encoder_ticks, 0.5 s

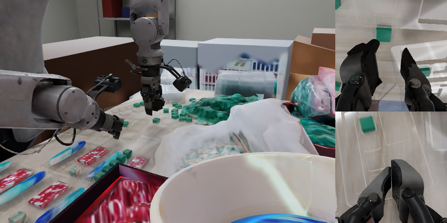R joints -69 -57 31 -95 -70 -28 18, 276 55 31, 12 82 -57, 99 -14 0, 0. L joints 157 79 -109 -102 -78 18 -6, 324 193 46, 1 0 -100, -6 -100 0, 23. Camera 627 -610 352, -28 90 -34, 96 30 -1
1265,1399,2402,972,1247,1734,2257,0,3830,2943,811,889,1158,2251,1975,23

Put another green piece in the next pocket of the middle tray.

1265,1399,2402,972,1247,1734,2257,0,3841,2971,843,923,1189,2205,1953,23
